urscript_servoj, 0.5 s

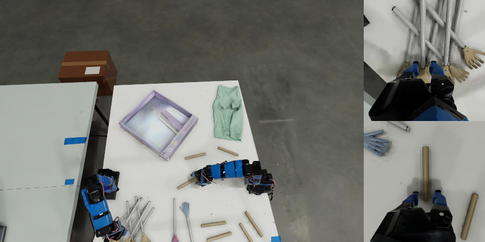R joints 4 15 13 49 -59, 10 -62 28, 0 24 -97, 89 44 11, 33. L joints 68 4 18 68 43, -189 245 48, -1 -2 -100, -48 -88 2, 27. Camera -162 14 911, 47 -1 -88, 0 -100 1
servoj([0.0701, 0.2679, 0.2226, 0.8520, -1.0255]) # right
rq_move(182) # right
servoj([1.1866, 0.0632, 0.3151, 1.1865, 0.7506]) # left
rq_move(196) # left

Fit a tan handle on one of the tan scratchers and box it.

servoj([0.0550, 0.2741, 0.2167, 0.8227, -1.0345]) # right
rq_move(183) # right
rq_move(197) # left
